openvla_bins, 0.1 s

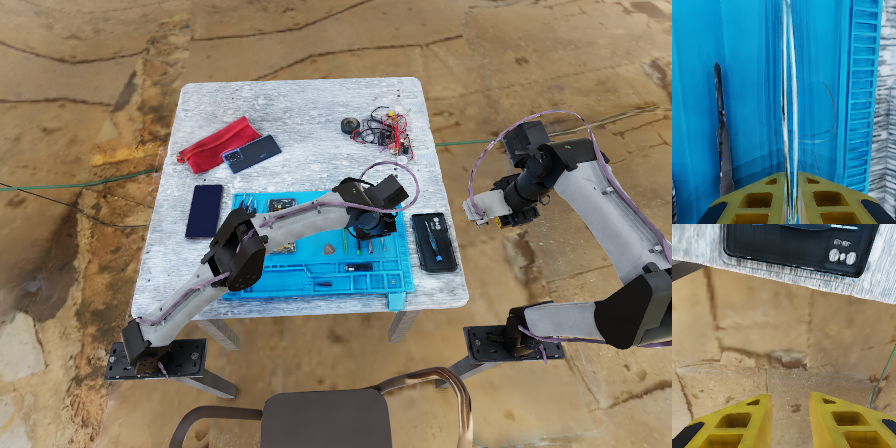R 353 -19 819, -3 35 94, -28 -90 33, 19. L 115 15 968, 32 21 92, 94 -21 -27, 5. Camera 876, 0 -49 -87

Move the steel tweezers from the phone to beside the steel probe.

128 128 128 128 128 128 51 128 128 128 128 128 128 0
